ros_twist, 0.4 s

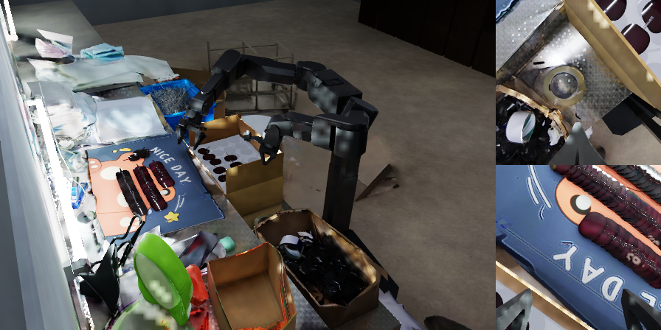R 614 -70 150, 44 31 -84, 68 -73 8, 73. L 374 188 169, 17 -13 -98, -57 -82 1, 0. Camera 914 1482 1116, -28 -78 -56, -94 34 0

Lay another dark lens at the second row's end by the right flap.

right_twist: {linear: {x: 0.167, y: 0.101, z: -0.154}, angular: {x: -0.09, y: -0.09, z: 0.21}}
right_gripper: {position: 0.076}
left_twist: {linear: {x: 0.000, y: 0.000, z: 0.000}, angular: {x: 0.00, y: 0.00, z: 0.00}}
left_gripper: {position: 0.000}
